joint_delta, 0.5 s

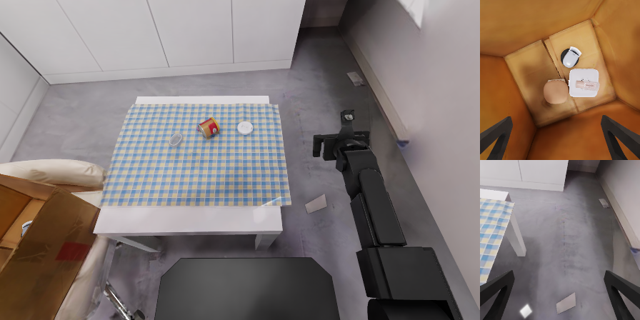R joints -5 7 0 -84 1 0 33, 605 -263 120, 84 -8 -54, 0 -99 14, 99. L joints -34 -49 29 100 57 46 -70, 287 608 186, 12 23 -97, 84 -55 -3, 99. Torso joints 155. Base. Camera 220 25 647, 50 0 -87, 0 -100 0

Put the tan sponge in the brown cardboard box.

R500500500500500500500501 L466537531641423562555501 B500500500
